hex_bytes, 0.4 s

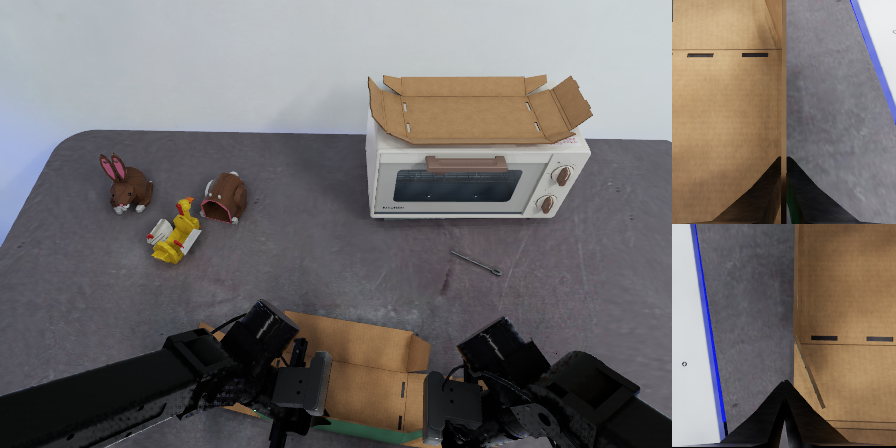R 134 650 155, -42 91 2, 16 5 99, 0. L -14 683 187, 61 79 -10, -18 2 -98, 2. Camera 739, 1 79 62, 100 -1 0

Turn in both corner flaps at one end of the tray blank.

7B58798E77CE7EF7FEFFF800800800800800800FFF
